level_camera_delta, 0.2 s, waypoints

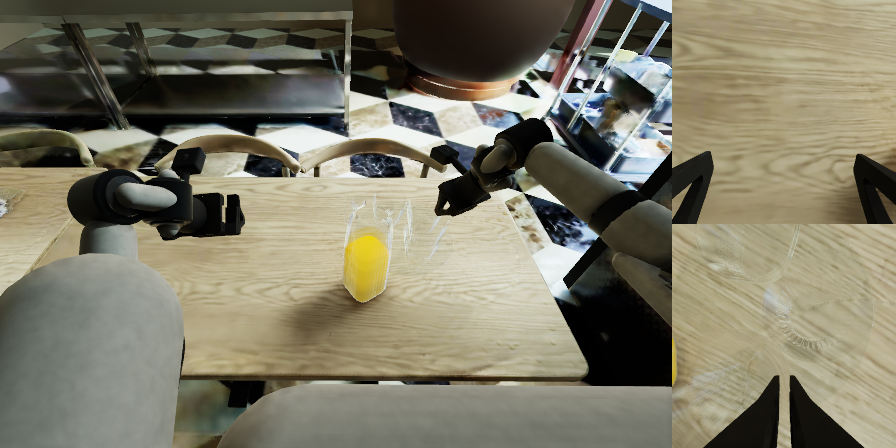R 230 507 532, -32 90 30, 84 12 53, 6. L -218 436 428, 13 78 61, 99 -14 -3, 89. Base. Camera 638, 0 72 70, 100 0 0

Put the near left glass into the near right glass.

R499507498499500500494 L500500500500500500500 B500500500
